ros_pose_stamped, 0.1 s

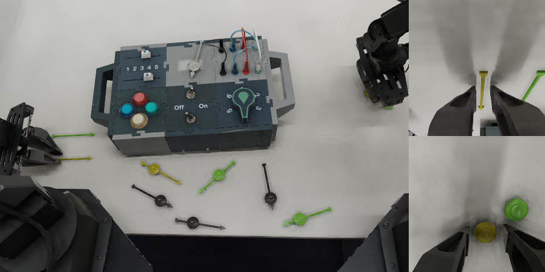R 330 -273 15, 2 -16 -99, -98 -19 1, 32. L 185 382 16, 1 -46 -89, 100 4 0, 14. Camera -105 6 706, 44 9 -90, 3 -100 -8
right_pose: {position: {x: 0.3296, y: -0.2732, z: 0.0146}, orientation: {x: 0.768, y: -0.635, z: 0.061, w: 0.055}}
right_gripper: {position: 0.0325}
left_pose: {position: {x: 0.1847, y: 0.3819, z: 0.0157}, orientation: {x: 0.674, y: 0.701, z: -0.164, w: 0.167}}
left_gripper: {position: 0.0144}

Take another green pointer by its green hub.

right_pose: {position: {x: 0.3241, y: -0.2671, z: 0.0360}, orientation: {x: 0.773, y: -0.629, z: 0.065, w: 0.053}}
right_gripper: {position: 0.0396}
left_pose: {position: {x: 0.1853, y: 0.3755, z: 0.0418}, orientation: {x: 0.676, y: 0.700, z: -0.161, w: 0.166}}
left_gripper: {position: 0.0397}
